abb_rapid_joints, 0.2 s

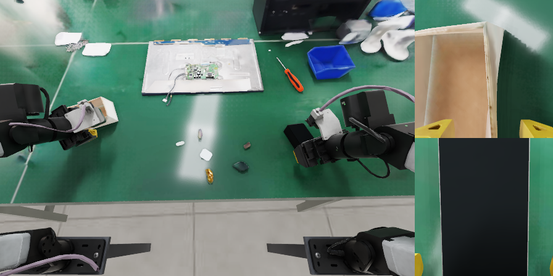R joints 8 73 36 -31 -4 -12, 260 -299 43, 35 13 -93, 35 -94 0, 78. L joints 6 81 37 -10 13 68, 337 349 53, 59 -16 -80, -76 -44 -47, 38. Camera 28 -9 563, 46 1 -89, 0 -100 -1
T_ROB_R: MoveAbsJ [8.1,73.4,36.1,-31.1,-4.2,-11.7], vmax, fine, tool0;
T_ROB_R: g_MoveTo 78.4;
T_ROB_L: MoveAbsJ [5.7,81.5,36.8,-10.1,12.8,68.0], vmax, fine, tool0;
T_ROB_L: g_MoveTo 38.1;

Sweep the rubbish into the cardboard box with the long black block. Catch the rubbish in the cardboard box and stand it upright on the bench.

T_ROB_R: MoveAbsJ [8.2,75.6,35.5,-29.7,-4.0,-11.1], vmax, fine, tool0;
T_ROB_R: g_MoveTo 70.0;
T_ROB_L: MoveAbsJ [5.4,83.8,37.0,-9.1,11.2,66.4], vmax, fine, tool0;
T_ROB_L: g_MoveTo 27.7;
